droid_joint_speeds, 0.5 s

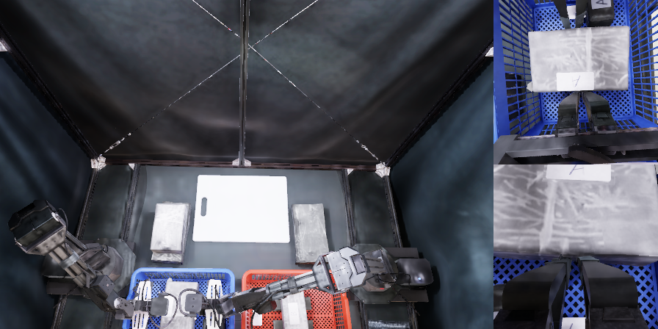R joints 14 34 -6 -19 25 29, -124 131 53, -2 60 -80, 100 2 -2, 0. L joints -48 -14 63 46 29 -88, -130 256 38, 0 -47 -88, -100 -1 1, 0. Camera -211 -1 1255, 46 -2 -89, 1 -100 3

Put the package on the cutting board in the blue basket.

[0.03, -0.07, -0.03, 0.10, 0.19, -0.08, 1.00, -0.14, -0.23, -0.04, -0.31, 0.30, 0.22, 0.99]
